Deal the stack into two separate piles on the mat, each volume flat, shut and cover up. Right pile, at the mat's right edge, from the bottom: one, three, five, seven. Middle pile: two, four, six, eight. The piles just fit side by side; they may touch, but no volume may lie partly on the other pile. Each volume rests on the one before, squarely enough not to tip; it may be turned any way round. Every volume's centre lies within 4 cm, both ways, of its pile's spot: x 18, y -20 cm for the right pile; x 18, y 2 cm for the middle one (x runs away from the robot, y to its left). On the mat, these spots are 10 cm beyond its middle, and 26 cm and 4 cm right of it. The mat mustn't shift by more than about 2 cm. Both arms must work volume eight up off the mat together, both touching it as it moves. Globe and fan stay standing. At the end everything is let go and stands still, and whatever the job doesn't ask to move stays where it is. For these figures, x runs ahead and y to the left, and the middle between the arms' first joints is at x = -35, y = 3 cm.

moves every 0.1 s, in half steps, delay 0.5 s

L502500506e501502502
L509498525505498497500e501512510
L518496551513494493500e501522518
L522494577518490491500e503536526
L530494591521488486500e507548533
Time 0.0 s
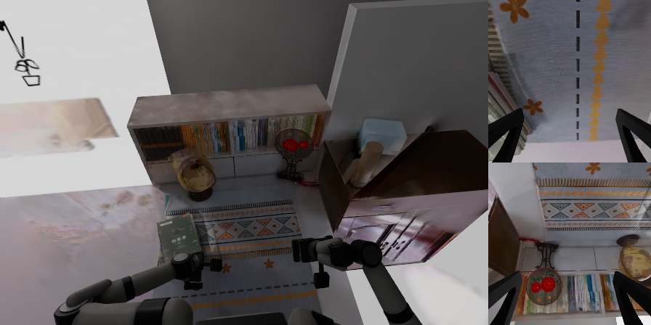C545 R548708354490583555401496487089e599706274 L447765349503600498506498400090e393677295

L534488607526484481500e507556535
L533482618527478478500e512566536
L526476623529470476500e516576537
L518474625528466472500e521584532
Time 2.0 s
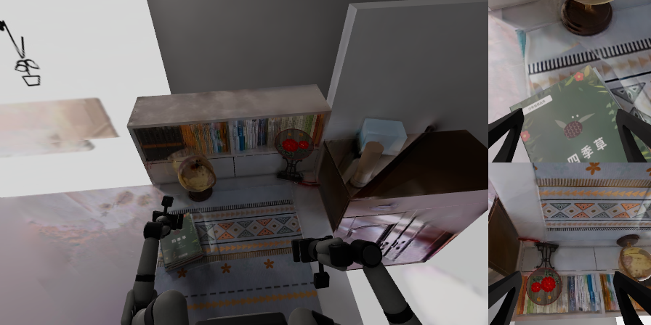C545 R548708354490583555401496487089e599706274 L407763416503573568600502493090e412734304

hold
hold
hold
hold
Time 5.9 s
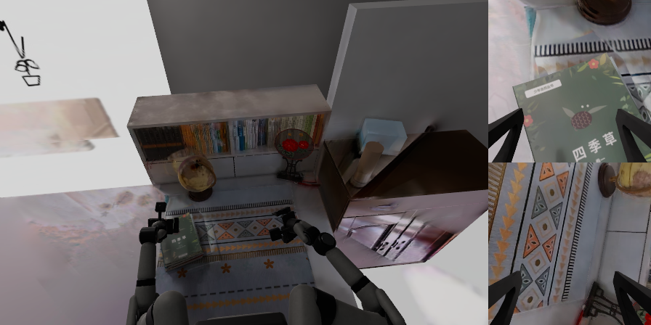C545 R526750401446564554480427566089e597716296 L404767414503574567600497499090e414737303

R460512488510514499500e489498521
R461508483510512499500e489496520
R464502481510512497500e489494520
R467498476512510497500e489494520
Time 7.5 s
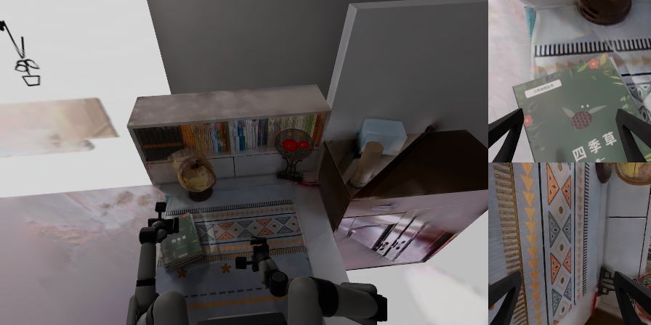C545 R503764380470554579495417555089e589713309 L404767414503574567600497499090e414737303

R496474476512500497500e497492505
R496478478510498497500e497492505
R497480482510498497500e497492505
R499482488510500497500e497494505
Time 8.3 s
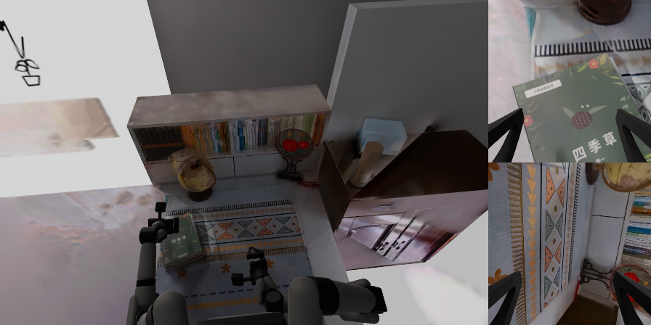C545 R502758367473545585488411544089e587710311 L404767414503574567600497499090e414737303

hold
hold
hold
R475512507502492501494 L481516507500488500500
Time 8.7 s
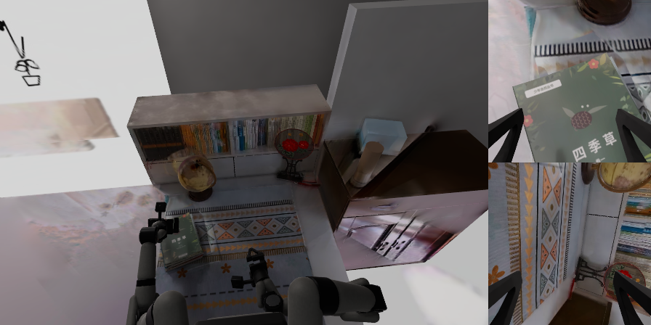C545 R502757366474543586487410541089e586710312 L404767414503574567600497499090e415737304

R450528513503484503494 L463530516500476500500
R448532516503482503500 L464530520501474502500
R447530520503484503494 L471520524502478501500
R442540517502482501494 L468518527504476501500
R448536514502484501500 L469516523504480501500
R448532514501484502494e478536502 L475522517502482501500
R441536518503482503494e475542500 L472522520502480501500
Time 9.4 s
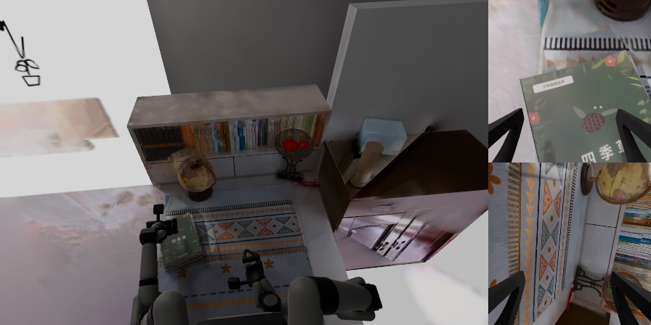C545 R495759368466540585485408538083e584713314 L399774415495576565599496511090e418739306

R450538513501484502500 L474516519502482501500
R449540509501484502493 L495512512502492501500
R443536519502482501493 L509514504e526512504
R451532517502486501500 L512516499e527516499
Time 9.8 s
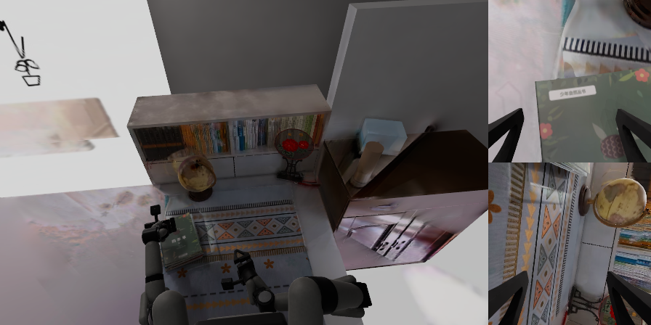C545 R484765371455537581482407533074e579718316 L393780418486575564597496525090e423739310

R448530516503484503494e469534500 L521522492
R446530514503482503494e467536498 L520518491
R452534515501486502500 L518518489
R470522504499492502500 L514516492
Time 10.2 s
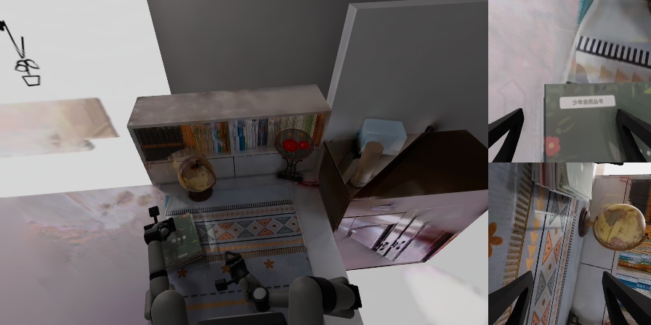C545 R473773374445536575479407529063e574724317 L390784420480575563595498533090e427739313

R477516508501494502494 L511516493
R477516508501492502494 L511516493
R476516510502494501500 L511516493e517508502
R479510508502494501500 L511516493e519508501
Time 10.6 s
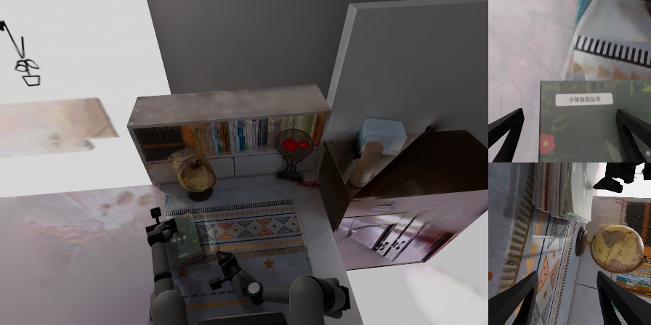C545 R463779377436533569478406524057e568729319 L393785420480573565595497533089e430741312

R483510506e489520490 L511516495
R489508507501496502500e493520487 L506516492
R490512503 L509516494
R493516498 L506516492
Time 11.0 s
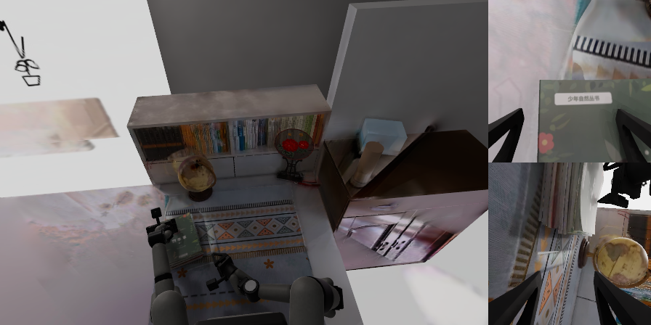C545 R458782378433533566477405523051e564732319 L393784420479573565594498533089e431742312

R493512504499498498500 L507514494
R493512506 L507514494
R495510505499498498500 L507514494
R497506505 L507514494
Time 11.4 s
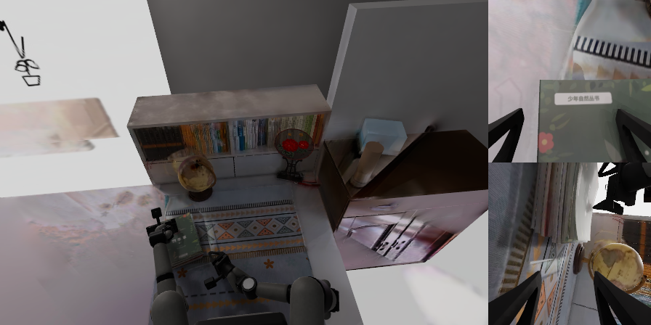C545 R455783379430530565478405520051e561734319 L393785420479573565594498533089e432742312

R499504504e499510490 L507514494
R501504504e501510489 L507514494
R502508499 L507514494
R499504496 L507514494
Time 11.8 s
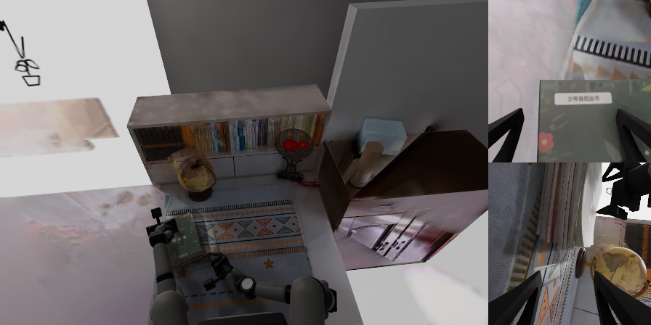C545 R454784379429530564477405520051e560735319 L393785420479573565594498533089e432742312

R501504496 L507514494
L507514494
R501504498 L507514494
R502504499 L507514494
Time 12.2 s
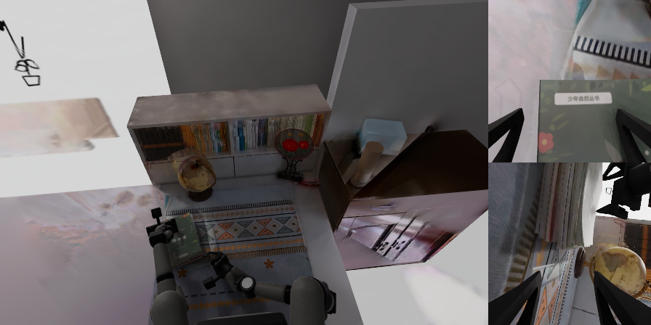C545 R454784380429530564477405519051e560736318 L393785420479573565594498533089e432742312

L507514494
L507514494
L507514494
L507514494
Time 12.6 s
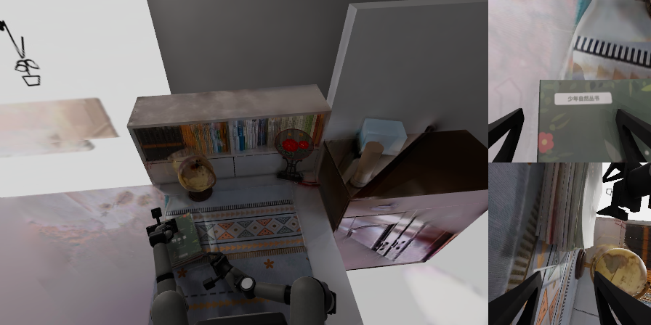C545 R453784379429531564477405520051e560736318 L393785420479573565594498533089e432742312

R501494502 L520510489
R501488502 L533504483
R501488502 L538506480
R501494502 L537506482
L537506482
L539506482
L537506482e541518489
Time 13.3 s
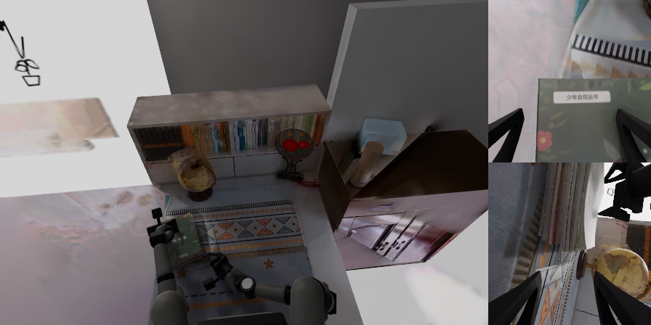C545 R453784379429531563477405521051e560736318 L396785418480573565595497532089e433744311

Re502508491 L537508484e545518490
Re501508489 L540508485
L537508484
R498504492 L533508483
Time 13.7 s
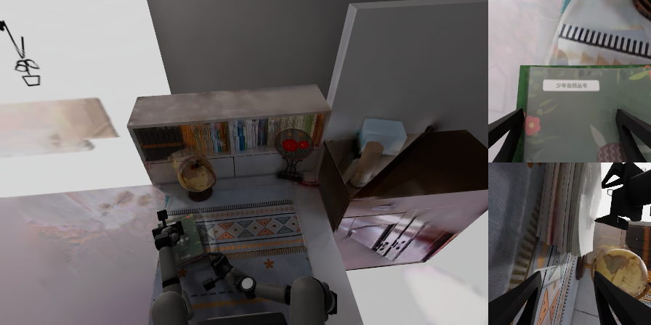C545 R453784379429531563477405521051e560736318 L402785416480573565595498532089e438747308

L528508482
L523508486e533508493
L519508487e534506495
L514496490
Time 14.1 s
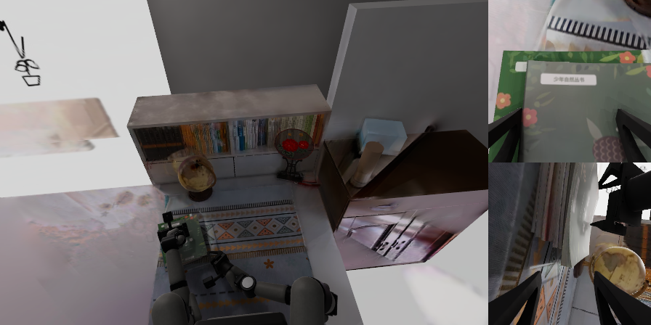C545 R454783380429531564477405520051e561737317 L409785413479573565594498533090e444750306

L504484491
L495466497
L488450503
L478442510504508501500
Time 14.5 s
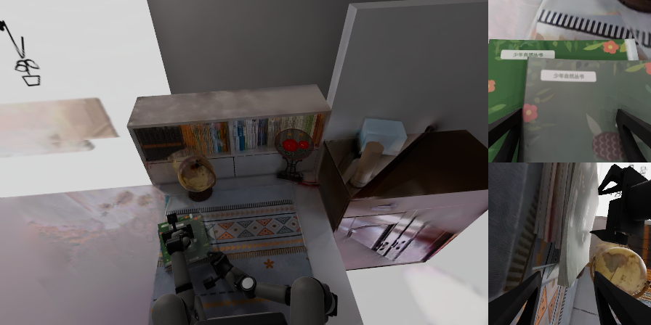C545 R454783380429531564477405520051e561737317 L413785411479573565594498533090e448752304

Re500508492 L468432521507516502500
Re499508490 L454434520505520505500
L455440518505522505500
L461446516505518505500
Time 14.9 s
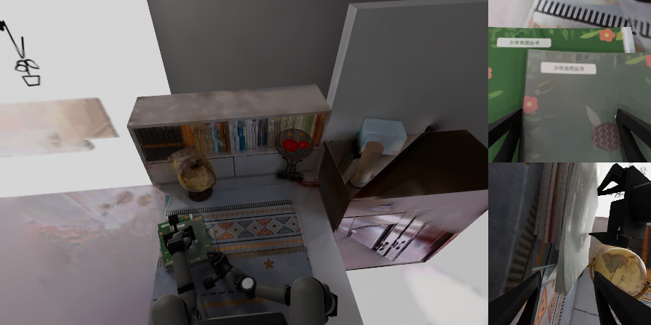C545 R454783379429531563477405520051e561737316 L415784408481577561595497533090e448752304

R501498504 L465454515505514505500
L473458515505514503500
L472462513505512505500
L475464515505508505500
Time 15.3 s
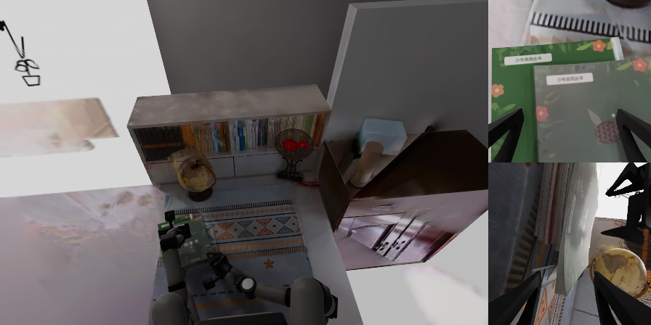C545 R453783379429531563477405520051e561738316 L411776410492576564598495518090e439750304

L481466515505508503500
L483466515507508502500
L481464515507506504500
L483468515507506504500
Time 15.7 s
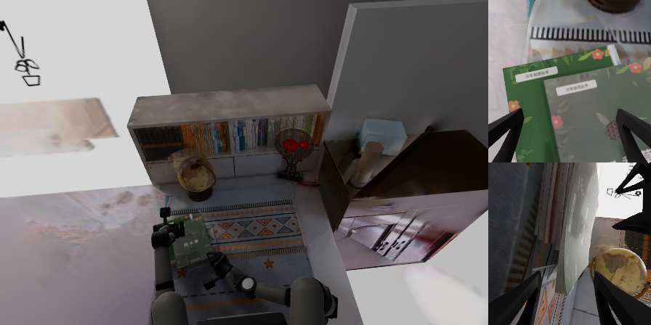C545 R454783380429531564477405520051e561738316 L408773411498576565600496508090e429746304

L486466516507506502500
L487468514507504502500
L491470513505502503500
L493472512505500503500
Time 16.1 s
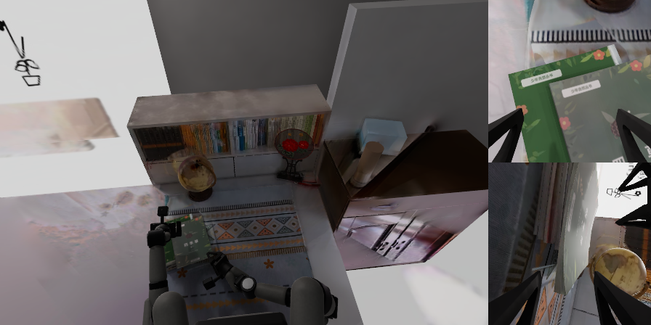C545 R454783380429531563477405520051e561738316 L406771411502576564600496503090e424744304

L493472514507500502500
L493474512507500502500
L493476512505500503500
L494480510
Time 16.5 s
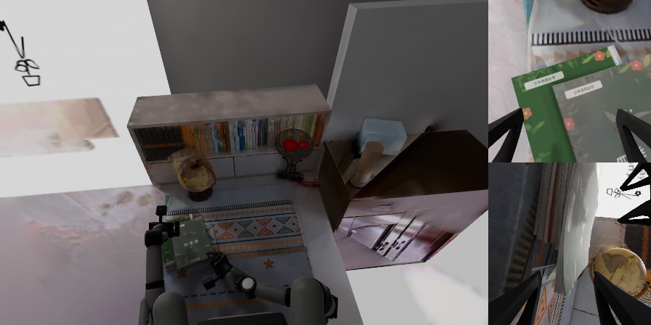C545 R454783380429531563477405520051e561738316 L405771411503576565600495500090e422743303

L496484507
L496496501
hold
hold
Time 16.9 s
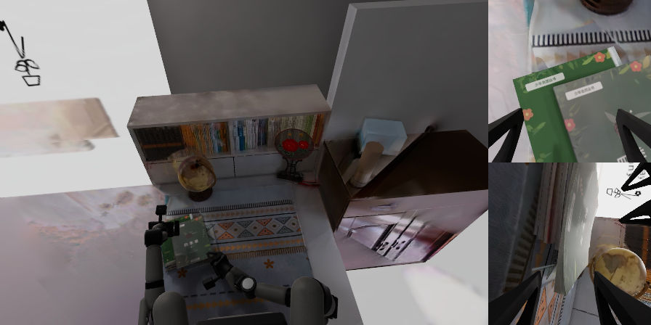C545 R454783380429531563477405520051e561738316 L405769412503576565600496500090e422742304

R483500490500514500500
R468500481500530500500
R448498468497534505500
R445500465497532505500
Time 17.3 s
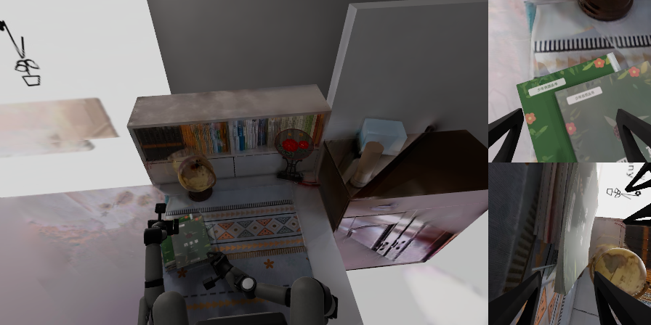C545 R454783380429531563477405520051e559740315 L404768413503575566600496500090e422742304

R458504480498532501500
R458502480498530501500
R455498479499526502500
R457498478499524502500
R464498503501514502500
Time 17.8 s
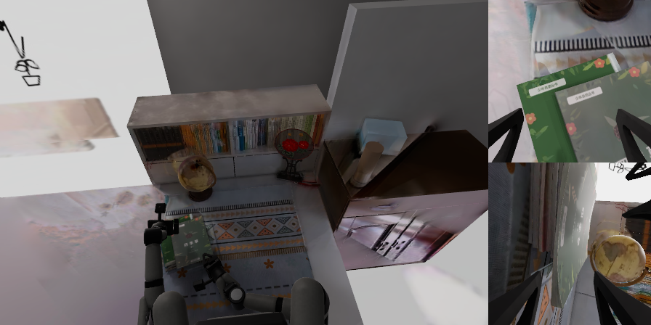C545 R448783377446530578482405524051e549745310 L404768413503575566600496500090e422742304

R470498528
R479496545
R484496550
R485480529502498501487
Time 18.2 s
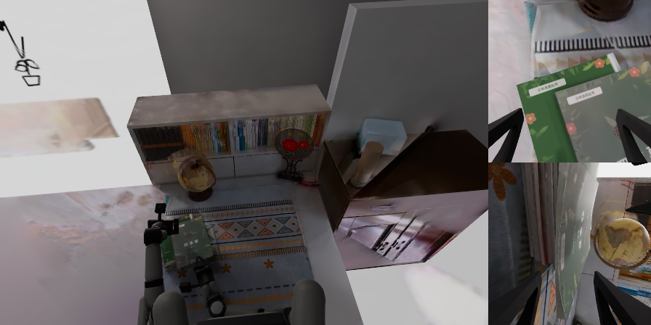C545 R441783374463530588488405528051e535750306 L404768413503575566600496500090e422742304

R491468515502500501487
R497462505500500500481
R494458502502498499489
R495454503502498501481
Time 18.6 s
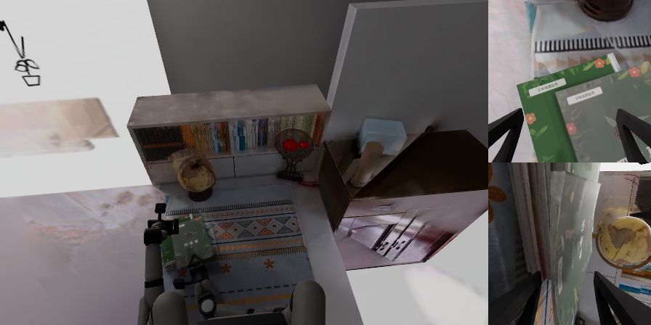C545 R436784380464531588488405529051e528750306 L404768413503575566600496500090e422742304

R497454505502500501488
R497450503504500501481
R496450501504500499488
R496450501502500499495
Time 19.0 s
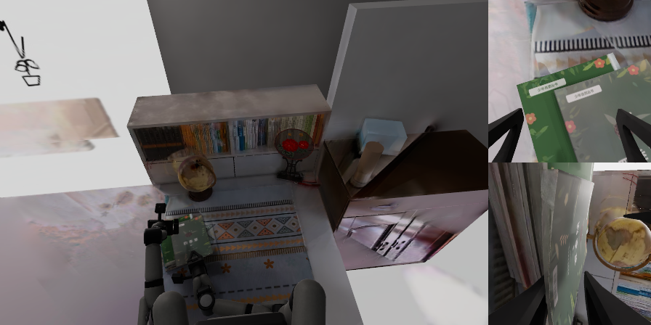C545 R435779382464532587488405530025e527749309 L404768413503575566600496500090e422742304

R498454499
R498464501
R497474503507498502496
R496482501507498502496
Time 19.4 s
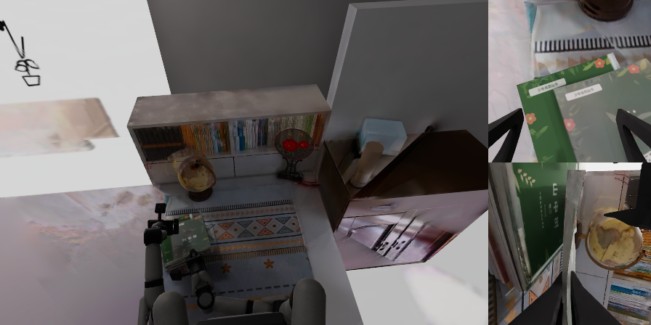C545 R435770383464532588489405529005e529747312 L404768413503575566600496500090e422742304

R496484501507500502496
R494480502507500502496e499492511
R494480502507498502496e499492511
R494486502
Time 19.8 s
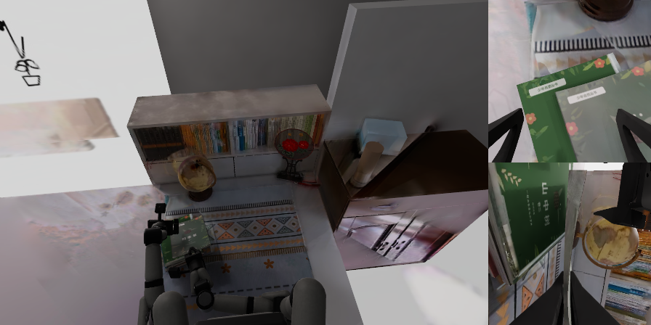C545 R436767382465534587487406532005e530745315 L404768413503575566600496500090e422742304

R498494501
R500496500
hold
hold
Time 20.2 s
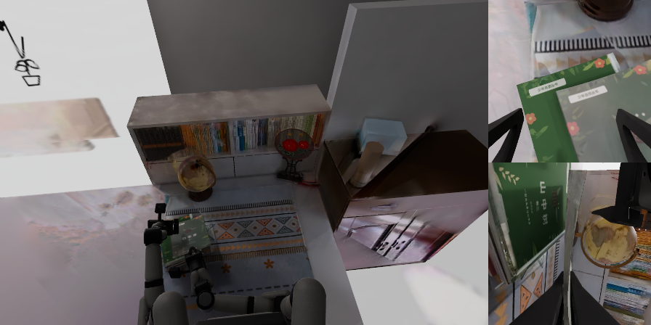C545 R436766383464532588487405530005e530745315 L404768413503575566600496500090e422742304

hold
hold
hold
hold
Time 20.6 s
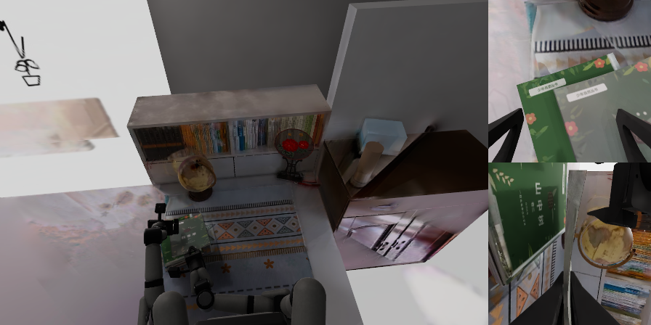C545 R436765383464531588488405529005e530745316 L404768413503575566600496500090e422742304

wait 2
R530500505500502500496
R560502507500504500496
R573506512499506498496
R578512513499508496496
R581506516499508498496
R579502519500508500496
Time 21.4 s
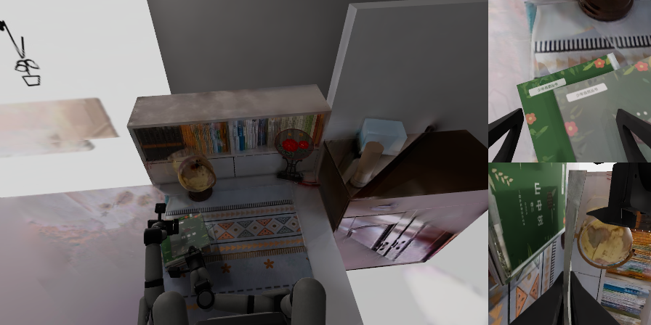C545 R437764383463531588489405529005e533744316 L404768413503575566600496500090e422742304

R579506519500508500496
R579508517499506498496
R574508514499506498496
R573512512 L480516511502488499500
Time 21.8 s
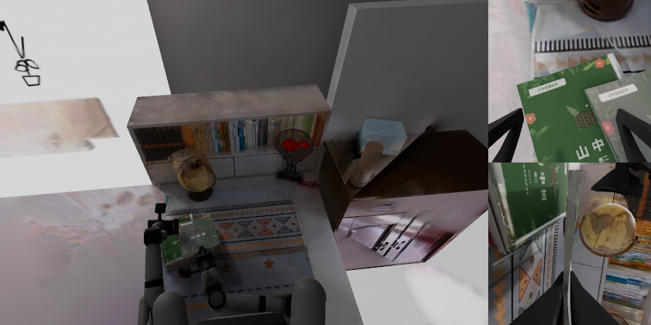C545 R450765383466532588489405530005e543744315 L404768413503575566600496500090e422742304

R576514513500506500496 L462530520501476498500
R571516512499506498496 L461536518499472498500
R571520510498506499496 L474530519499476498500
R573518510498504499496 L475526523501478498500
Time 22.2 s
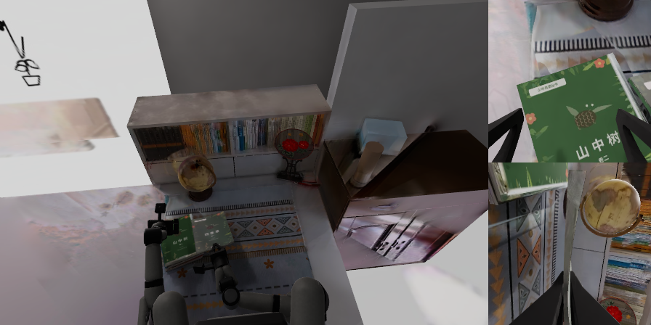C545 R465766386470531590490405530005e554742313 L404768413503575566600496500090e423742305

R573514512499506498496 L475522521501480498500
R575518511499506498496 L479526514502484499500
R573516512 L483526515502486499500
R571516510499504498496 L487528512500486500500
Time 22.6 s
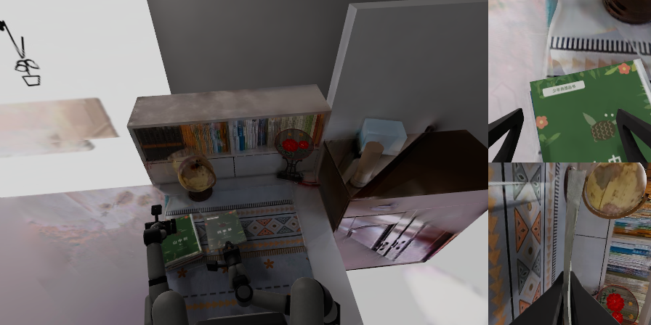C545 R478767388472531591491405530005e564740310 L397774416493575566599495516090e428743309

R575520509499506498496 L499524504500492500500
R575518509500506500496 L513520501e505506497
R570516508e536474487 L515524494
R572520508497504497496e534472489 L520526489
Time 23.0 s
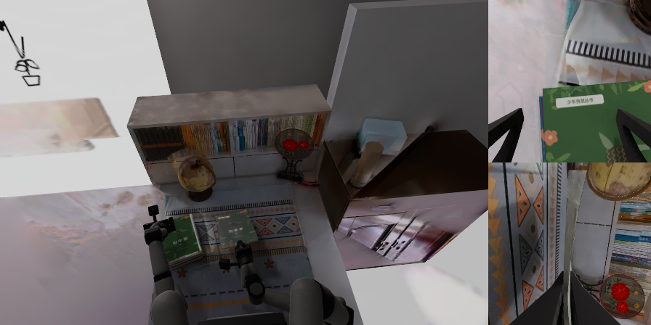C545 R491769391474531592492405530005e573737306 L392780419487574566596493527090e432742313

R573514512499504498496 L517524485
R570506515503506497496 L518516491
R568516507499506498496 L526514489
R570520506 L533514485
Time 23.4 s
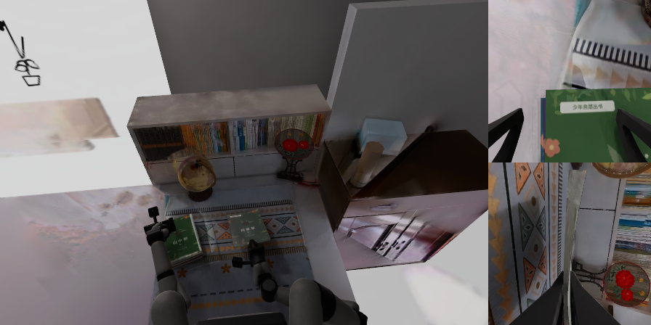C545 R505772392477531592493405530005e580733302 L392784420484574566595493531090e434742314

R564518508 L529514486
R567518509499504498496e519492477 L531514486
R573520510499506498496e516496473 L533512485
R561520505499506498496 L531516486
